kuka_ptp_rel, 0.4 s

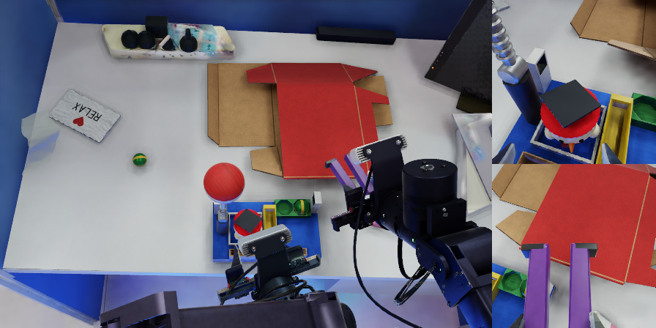R joints 15 59 48 -34 -4 -5, 291 -218 190, 66 25 -71, 35 -94 0, 41. L joints -80 135 103 -79 -64 -112, 222 -56 85, 85 31 -43, 34 -94 -1, 58. Camera 6 4 868, 43 -5 -90, -1 -100 5

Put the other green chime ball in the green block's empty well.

R: PTP_REL {A1 9.09, A2 -2.78, A3 -2.59, A4 0.09, A5 6.43, A6 6.84}
R: GRIP(23.6)
L: PTP_REL {A1 -0.35, A2 -16.59, A3 -22.39, A4 12.55, A5 5.16, A6 7.92}
L: GRIP(57.5)
